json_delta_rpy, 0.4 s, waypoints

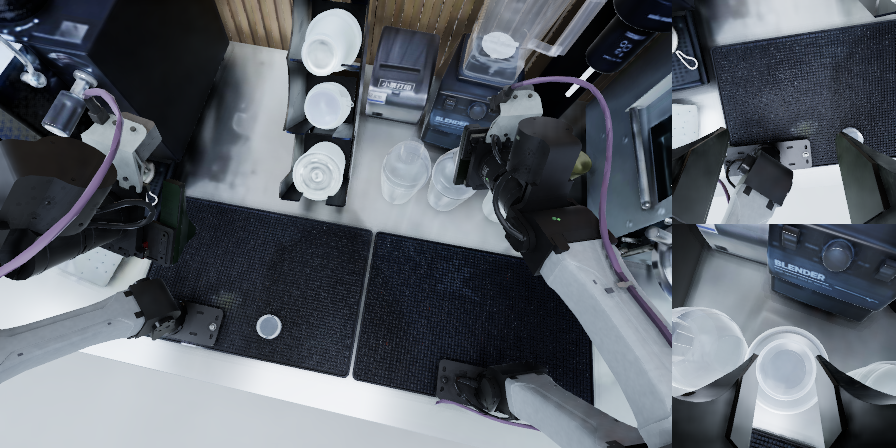R 374 -179 187, 82 25 -51, 29 -96 0, 44. L 128 254 281, 63 -9 -77, -15 -99 -1, 86. Camera 17 -15 740, 31 7 -95, 21 -98 0

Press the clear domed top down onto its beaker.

{"right": {"position": {"x": -1.9, "y": -0.8, "z": -2.0}, "rotation": {"roll": -0.2, "pitch": 0.2, "yaw": 0.1}, "grip": 0.00}, "left": {"position": {"x": 24.8, "y": 16.0, "z": 1.7}, "rotation": {"roll": 0.4, "pitch": -0.8, "yaw": 5.7}, "grip": 1.00}}
